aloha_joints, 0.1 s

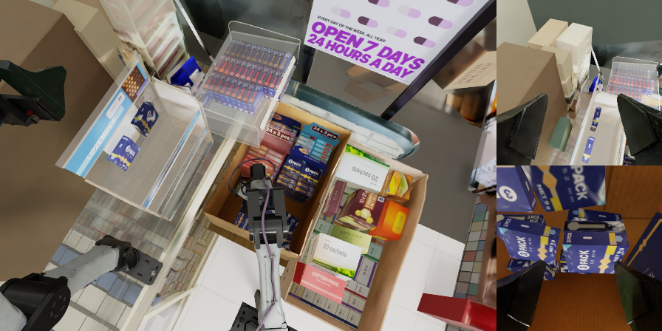R joints 29 164 97 -27 3 -60, 359 -82 74, -4 -9 -100, 100 -3 -4, 87. L joints 17 71 125 -59 -3 0, 256 315 875, 94 33 -8, 34 -94 0, 87. Camera 159 -87 1228, 27 13 -95, 43 -90 0
[0.289, 1.243, 2.185, -1.025, -0.057, -0.006, 1.00, 0.502, 2.865, 1.689, -0.468, 0.057, -1.045, 1.00]

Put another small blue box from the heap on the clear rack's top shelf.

[0.289, 1.243, 2.185, -1.025, -0.057, -0.006, 1.00, 0.497, 2.886, 1.753, -0.494, 0.060, -1.060, 1.00]
